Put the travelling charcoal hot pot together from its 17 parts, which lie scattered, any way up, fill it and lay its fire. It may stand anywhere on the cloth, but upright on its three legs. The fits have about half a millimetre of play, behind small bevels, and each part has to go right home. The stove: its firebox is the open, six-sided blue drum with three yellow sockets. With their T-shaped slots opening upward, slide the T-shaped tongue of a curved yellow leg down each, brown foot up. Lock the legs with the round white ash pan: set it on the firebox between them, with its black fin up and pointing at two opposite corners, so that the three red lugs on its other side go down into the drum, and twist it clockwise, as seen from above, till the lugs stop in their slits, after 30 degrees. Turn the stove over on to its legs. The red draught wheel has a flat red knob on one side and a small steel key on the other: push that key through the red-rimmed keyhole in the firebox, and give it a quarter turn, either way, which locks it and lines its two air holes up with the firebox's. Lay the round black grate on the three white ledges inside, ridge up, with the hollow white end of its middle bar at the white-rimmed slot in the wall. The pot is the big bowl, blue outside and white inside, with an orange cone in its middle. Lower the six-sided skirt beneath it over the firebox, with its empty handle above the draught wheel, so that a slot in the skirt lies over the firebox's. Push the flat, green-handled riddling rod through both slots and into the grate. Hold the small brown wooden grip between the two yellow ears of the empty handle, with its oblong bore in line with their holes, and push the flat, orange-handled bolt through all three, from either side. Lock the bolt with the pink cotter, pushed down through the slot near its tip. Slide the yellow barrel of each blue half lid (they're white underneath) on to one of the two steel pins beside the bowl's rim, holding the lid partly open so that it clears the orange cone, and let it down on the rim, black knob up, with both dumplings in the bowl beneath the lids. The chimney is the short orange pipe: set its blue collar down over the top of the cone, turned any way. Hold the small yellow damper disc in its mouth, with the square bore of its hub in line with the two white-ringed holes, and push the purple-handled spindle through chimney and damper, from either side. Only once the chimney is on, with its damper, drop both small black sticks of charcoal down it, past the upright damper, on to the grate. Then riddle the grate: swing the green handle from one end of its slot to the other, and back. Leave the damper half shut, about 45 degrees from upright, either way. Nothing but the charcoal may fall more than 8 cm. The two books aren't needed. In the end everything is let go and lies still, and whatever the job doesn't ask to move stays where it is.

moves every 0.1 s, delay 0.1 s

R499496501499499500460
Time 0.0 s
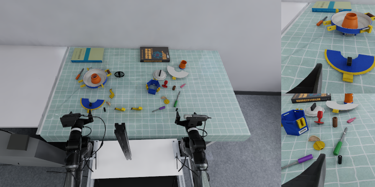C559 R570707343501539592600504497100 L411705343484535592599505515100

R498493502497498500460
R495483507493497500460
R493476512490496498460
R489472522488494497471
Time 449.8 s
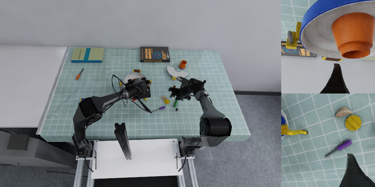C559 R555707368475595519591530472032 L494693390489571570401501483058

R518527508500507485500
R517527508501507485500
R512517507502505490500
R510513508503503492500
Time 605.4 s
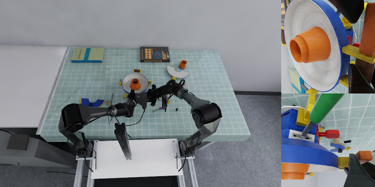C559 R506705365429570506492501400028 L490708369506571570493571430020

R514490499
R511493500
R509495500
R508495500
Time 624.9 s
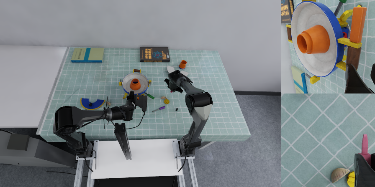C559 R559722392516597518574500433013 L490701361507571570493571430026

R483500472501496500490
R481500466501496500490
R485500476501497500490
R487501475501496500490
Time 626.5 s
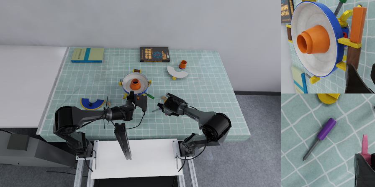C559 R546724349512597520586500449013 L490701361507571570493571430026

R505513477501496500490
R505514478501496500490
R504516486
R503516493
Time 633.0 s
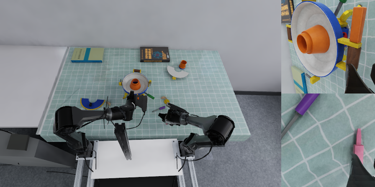C559 R548733339511597523589501454024 L490701361507571570493571430026

R498496500
R498496500
R498496500
R499496500
R499496500
R499496500
R499496500
R499496500
R499496500
R499497500
hold
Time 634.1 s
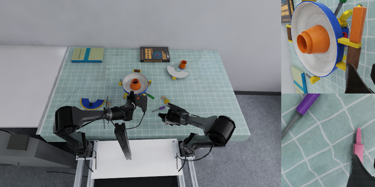C559 R548732339511597523589501454024 L490701361507571570493571430026

hold
hold
hold
R500497504 L502500500500499498505
R501495507 L503499501499498496505
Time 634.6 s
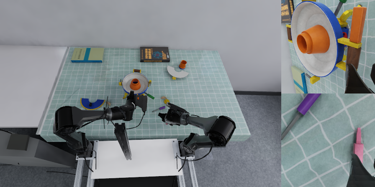C559 R547732339511597523589501454024 L490701361507571570493571430027

R502487515501497501500 L506497501498495491500
R504481521502496502500 L508496502497493487500
R507474526504494503500 L510493504496491483500
R510471528505493503500 L513491504496490480500
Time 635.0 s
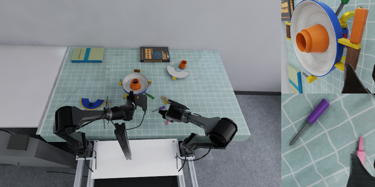C559 R548727344508597525590504457024 L490700361508572569502570428030

R510477521504494502500 L511492504496492483500
R512476520504494501500 L511491504496492483500
R514473521505493500500 L512490504496492483500
R513475519505494500500 L511490504497493484500
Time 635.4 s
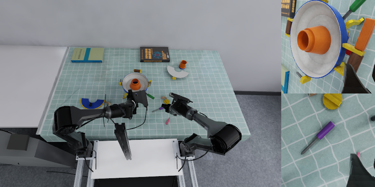C559 R551718352504595530593508464024 L493699362513573567520565426030

R516473518506494500500 L514489504497493484500
R519471518506494499500 L516488504497492483500
R517472517507494499500 L516488504497492484500
R519471516508493498500 L521488503496492485500
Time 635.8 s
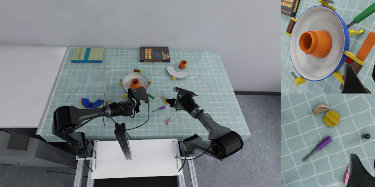C559 R557709358502593536595509471024 L496696363518572567536558427030

R521469515508493497500 L525488503496492485500
R521470514508493497500 L525490503495492486500
R522468511509493496500 L526492502495492487500
R524467510510493495500 L529492500495491487500
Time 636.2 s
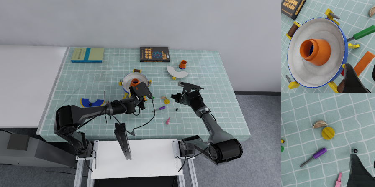C559 R563699362501590544597509479024 L502691364524571566552548429030

R523467509509494494500 L528492499495491487500
R524466507510494493500 L530491499494490486500
R525465505510493492500 L532490498493489484500
R518474504508495494500 L525494498494492489500
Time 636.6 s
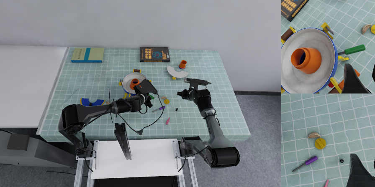C559 R571689364504585553599504487024 L512687364528570565565536433030

R513481503506496496500 L526501495494493490500
R510485502504498497500 L529507493493493491500
R508490502503499497500 L531519489493494494500
R504493502 L529529486493496498500
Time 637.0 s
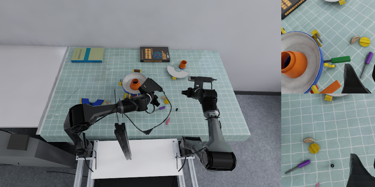C559 R575683365505581558600499492024 L520686362531571563574523437030

R503497502 L523530487494497501500
R502497502 L520533486495498503500
R502497502 L518535485496499503500
R502497502 L518539484496499504500
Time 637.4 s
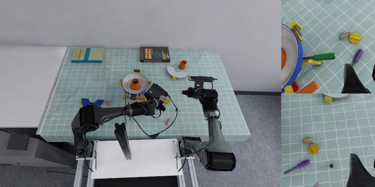C559 R575682365505581558600499493024 L527696358528575560576520438030

R503497502 L517541483497500504500
R503497502 L517540482497500505500
R502497502 L516539482498500504500
R502497502 L516536479497499502500
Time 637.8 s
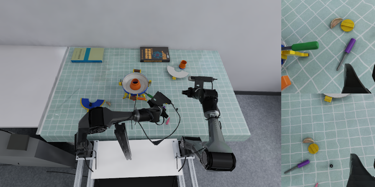C559 R575682365505581558600499493024 L532709351524579556575522438030

R502497502 L515535476496497500500
R502497503 L514528479496497499500
R503497503 L515523474494494496500
R503497503 L515519472493492493500
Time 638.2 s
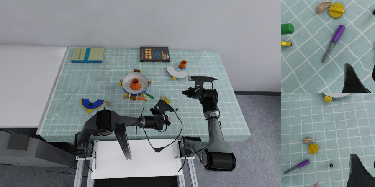C559 R575682365505581558600499493024 L535719344521582554577520439030

R502498502 L514517472492491493500
R502498502 L512515475492492493500
R502498502 L509513479493493495500
R502498503 L508511482494494495500
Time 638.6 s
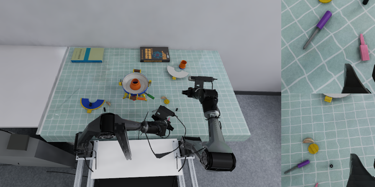C559 R575682365505581558600499493024 L539724335522584549583510445030

R502498502 L508509485496495496500
R503498502 L507508487496496497500
R503498503 L506507490497497497500
R502498503 L505507490497497498500
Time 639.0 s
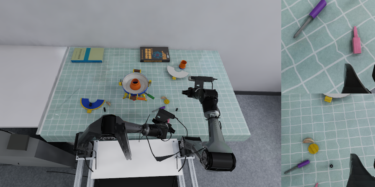C559 R575682365505581558600499493024 L540726331523585547586505450031

R502498502 L505507491497497498500
R502498502 L505507490497498498500
R502498503 L505507491498498498500
R503498502 L504506494
